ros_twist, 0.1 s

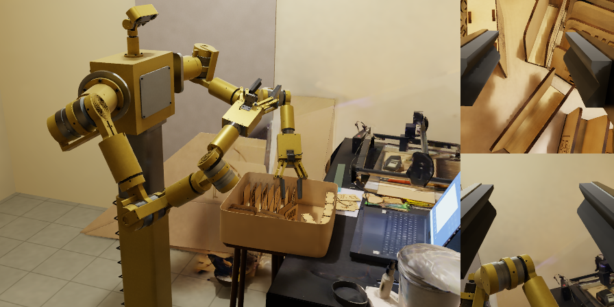R 505 -148 548, 17 92 35, 97 -10 -21, 54. L 572 -56 146, 23 -60 -77, -93 -37 1, 46. Camera 936 -1677 903, -32 88 -34, 94 34 0

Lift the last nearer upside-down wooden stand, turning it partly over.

right_twist: {linear: {x: 0.000, y: 0.000, z: 0.000}, angular: {x: 0.00, y: 0.00, z: 0.00}}
right_gripper: {position: 0.056}
left_twist: {linear: {x: 0.162, y: 0.002, z: -0.061}, angular: {x: -0.21, y: -0.15, z: 0.36}}
left_gripper: {position: 0.047}
